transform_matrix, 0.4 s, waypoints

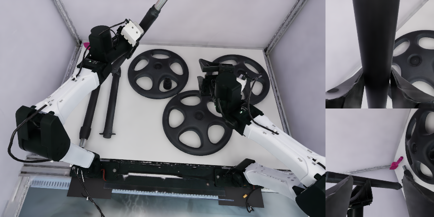R 342 -117 282, 97 9 -24, -23 -9 -97, 75. L 466 157 298, 84 -51 -18, -53 -70 -47, 37. Camera -107 9 825, 46 2 -89, 6 -100 0
right matrix: 0.110 -0.231 0.967 0.342 -0.992 -0.088 0.092 -0.117 0.063 -0.969 -0.239 0.282; gripper: 0.075
left matrix: -0.120 -0.531 0.839 0.466 -0.490 -0.703 -0.515 0.157 0.863 -0.473 -0.176 0.298; gripper: 0.037

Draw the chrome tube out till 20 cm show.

right matrix: 0.114 -0.220 0.969 0.341 -0.991 -0.091 0.096 -0.119 0.067 -0.971 -0.229 0.285; gripper: 0.076
left matrix: -0.137 -0.528 0.838 0.504 -0.199 -0.814 -0.545 0.116 0.970 -0.242 0.007 0.334; gripper: 0.000
